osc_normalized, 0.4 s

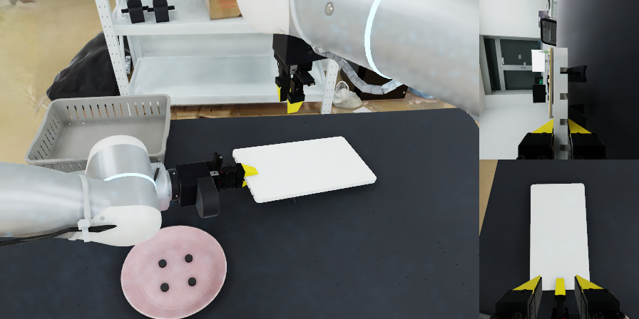R 715 -51 243, 0 0 -100, -94 -33 0, 34. L 690 18 71, 33 -93 -16, -5 16 -99, 11. Camera 81 34 704, 72 1 -70, 0 -100 -1

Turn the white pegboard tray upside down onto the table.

[0.000, 0.000, 0.000, 0.000, 0.000, 0.000, 0.21, 0.000, 0.001, -0.028, 0.000, 0.000, 0.000, 1.00]
